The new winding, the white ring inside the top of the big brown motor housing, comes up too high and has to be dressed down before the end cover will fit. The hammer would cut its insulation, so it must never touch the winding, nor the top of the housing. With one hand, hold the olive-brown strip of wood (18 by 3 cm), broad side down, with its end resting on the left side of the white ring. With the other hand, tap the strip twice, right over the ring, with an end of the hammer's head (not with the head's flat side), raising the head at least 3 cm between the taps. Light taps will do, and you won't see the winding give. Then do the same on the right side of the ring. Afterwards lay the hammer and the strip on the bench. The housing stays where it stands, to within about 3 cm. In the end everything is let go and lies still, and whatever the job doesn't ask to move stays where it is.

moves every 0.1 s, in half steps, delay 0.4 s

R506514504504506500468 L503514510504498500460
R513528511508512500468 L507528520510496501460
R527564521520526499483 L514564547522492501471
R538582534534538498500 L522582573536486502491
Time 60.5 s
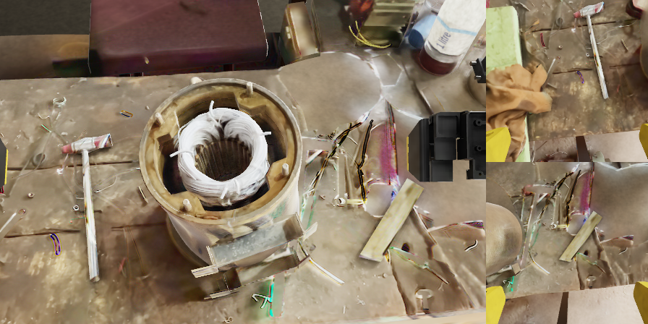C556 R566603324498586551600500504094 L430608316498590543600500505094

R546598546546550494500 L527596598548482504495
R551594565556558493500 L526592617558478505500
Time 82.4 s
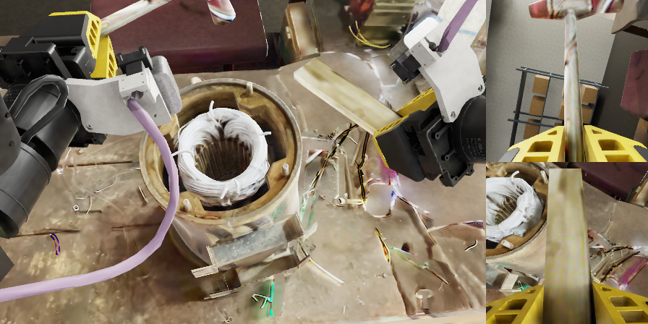C556 R545597327457570558574491566033 L471575335519505598531595489013

R568550542522580507490 L445636527466454430490
R566556539524580507490 L447640523467454430490
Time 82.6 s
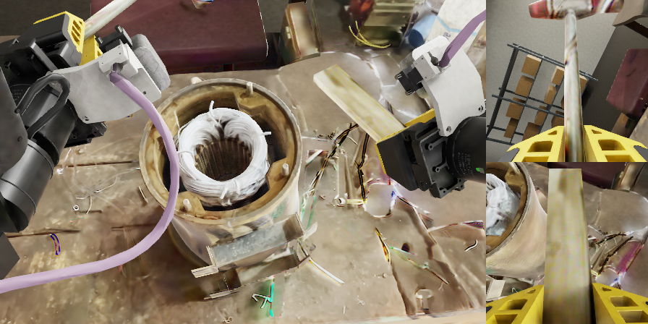C556 R548603328466569564585493553033 L467579337510509599548587487013

R568558538524580507490 L449644519469454432490
R566560535526580507490 L451652516469454434490
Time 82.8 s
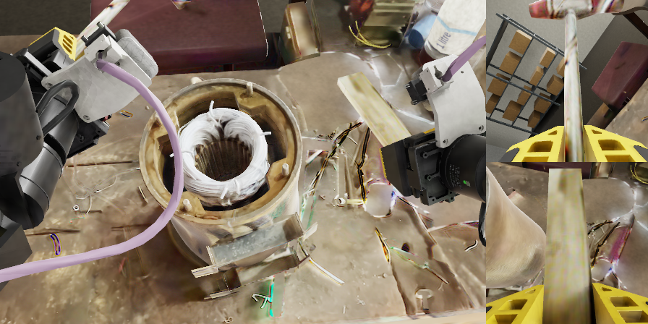C556 R553609330477569569593494536033 L463587340501517599562577486013

R566562535528582507490 L453656514469456434490
R562568531528580505490 L457662510471456436490
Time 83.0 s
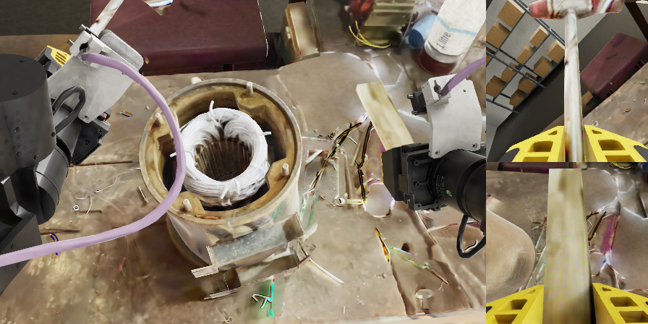C556 R556616331488568573598496520033 L460596342495525597575565488013

R561574529528580505490 L464668508471458438490
R555588527528576505490 L474674503475462441490
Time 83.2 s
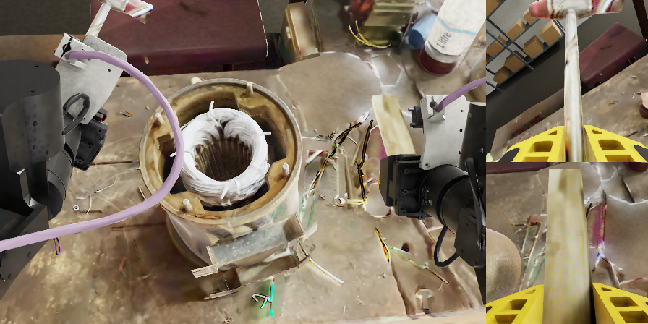C556 R559625333500567574600497503033 L456605344489533594586551492013

R549594523528574503490 L482676503479464443490
R537600518528560501490 L490674497486470455490
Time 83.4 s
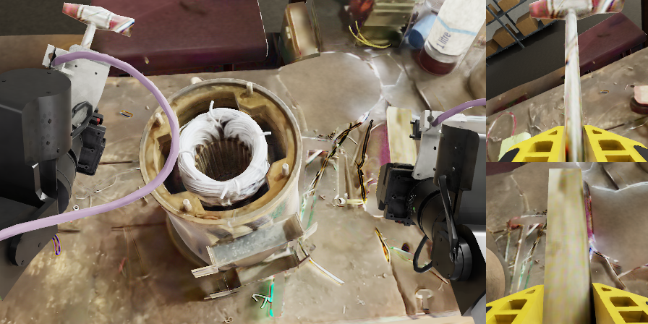C556 R563633334511566574599499486033 L453616346485542589593537499013

R531598516528548499490 L496672498492476466490
R527586513524534497490 L498654498497484478490
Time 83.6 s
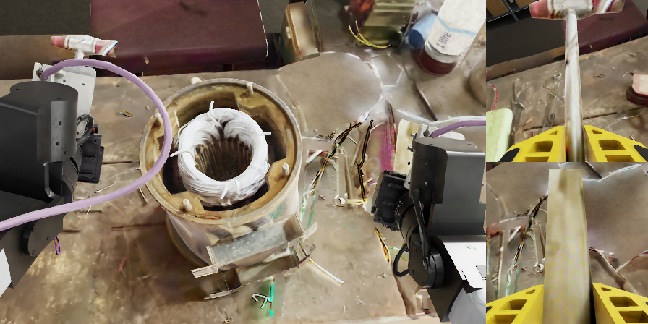C556 R565642335522566572596500470033 L450628347482552584597524506013

R521570517518524495490 L496634502501490488490
R517544521512518495490 L494598504498494494490
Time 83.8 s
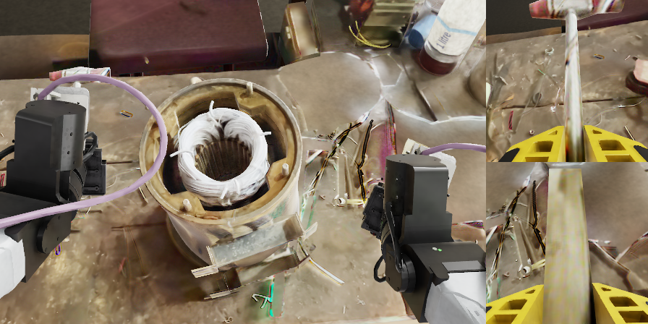C556 R567653336532566568590501457033 L449642347482560578598512513013

R513532519506514492490 L494574506496494498490
R513516511504512492490 L492548504496496500490
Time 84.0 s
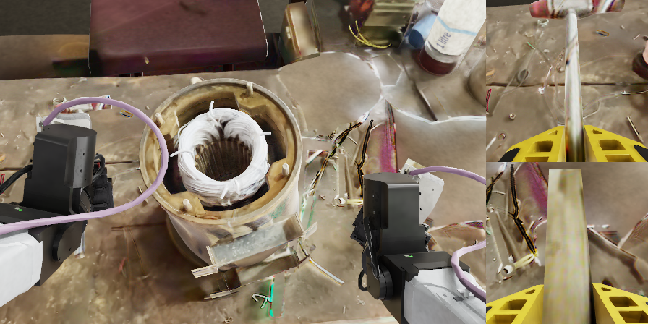C556 R568665335537567564586501449033 L449657346483566574598505518013

R514508509504510492490 L490538497494496502490
R512500505504508494490 L490524494496496502490
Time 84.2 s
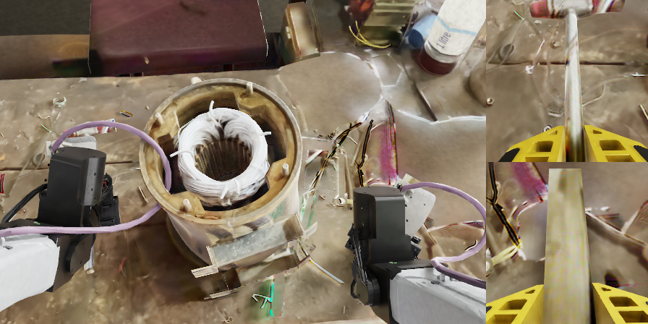C556 R569673336540567562584500446033 L449669345483569571598503520013

R512500501502508494490 L490516494
R510498497502508494490 L490512494
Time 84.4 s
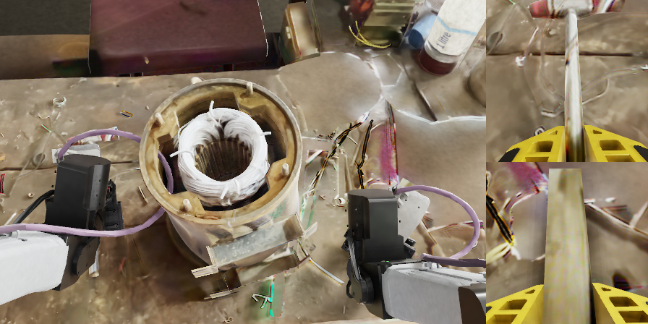C556 R569677337541568561583499445033 L449674346484569570598503520013

R510498497502508494490 L488512491496496502490
R510498497502506494490 L489514489494496504490
